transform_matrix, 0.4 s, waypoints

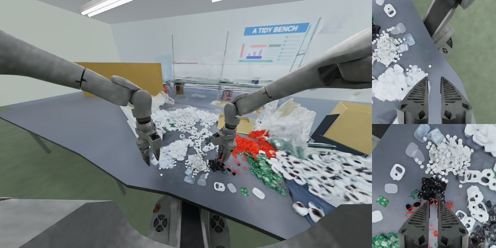R 241 -203 33, -1 0 -100, 94 35 -1, 26. L 154 201 111, 0 0 -100, -68 73 0, 42. Base. Camera -239 28 561, 87 0 -50, 1 -100 1
right matrix: -0.349 0.937 -0.009 0.241 0.937 0.349 0.004 -0.203 0.007 -0.007 -1.000 0.033; gripper: 0.026
left matrix: -0.729 -0.684 0.001 0.154 -0.684 0.729 -0.004 0.201 0.003 -0.004 -1.000 0.111; gripper: 0.042
base: 0.000 0.000 0.000

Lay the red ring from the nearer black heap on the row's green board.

right matrix: -0.084 0.996 -0.009 0.107 0.996 0.084 -0.004 -0.256 -0.003 -0.009 -1.000 0.051; gripper: 0.022
left matrix: -0.729 -0.684 0.001 0.155 -0.684 0.729 -0.004 0.201 0.002 -0.004 -1.000 0.111; gripper: 0.043
